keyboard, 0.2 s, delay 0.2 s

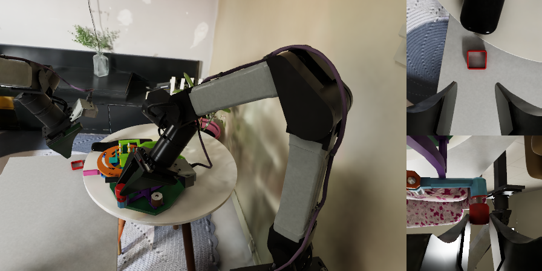R -122 451 457, -50 82 -29, 49 -1 -87, 24. L -345 535 683, 44 87 23, 44 1 -90, 51. Camera 560, 6 55 83, 99 -11 0

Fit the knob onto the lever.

R> f1 i1 x24
